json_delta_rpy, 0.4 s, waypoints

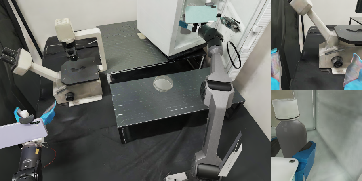R 683 -534 296, 94 -22 -24, -23 -97 -1, 66. L 424 282 201, 100 -4 -8, -4 -100 1, 109. Camera -115 31 776, 63 -20 -75, -31 -95 -1

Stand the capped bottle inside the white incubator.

{"right": {"position": {"x": 1.4, "y": -8.2, "z": 9.5}, "rotation": {"roll": -0.7, "pitch": -1.5, "yaw": -1.1}, "grip": 0.40}, "left": {"position": {"x": 2.2, "y": 9.1, "z": 11.9}, "rotation": {"roll": 0.3, "pitch": -1.9, "yaw": 1.1}}}
